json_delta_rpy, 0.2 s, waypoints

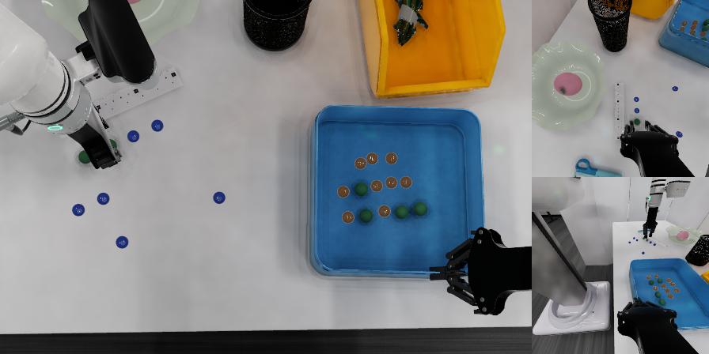R 218 -216 51, 2 67 -74, 100 -3 1, 3. L 374 161 37, 4 -9 -99, -91 -42 0, 27. Camera 149 2 850, 22 -3 -98, -1 -100 3

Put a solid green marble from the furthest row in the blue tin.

{"right": {"position": {"x": 0.2, "y": -0.2, "z": 0.1}, "rotation": {"roll": 0.0, "pitch": 0.0, "yaw": -0.1}, "grip": 0.00}, "left": {"position": {"x": 0.3, "y": -0.3, "z": -7.0}, "rotation": {"roll": 0.0, "pitch": 0.1, "yaw": 0.1}}}
